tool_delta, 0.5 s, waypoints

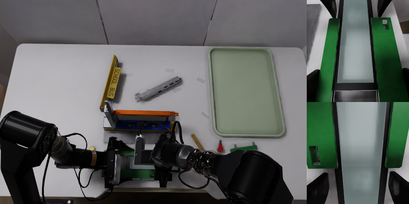R 39 902 135, 1 100 1, 3 -1 100, 68. L -73 908 133, 79 61 -2, -3 2 -100, 93. Camera 929, 1 93 37, 100 -1 0

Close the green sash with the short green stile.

R480521445499501512501 L500500500500500500459
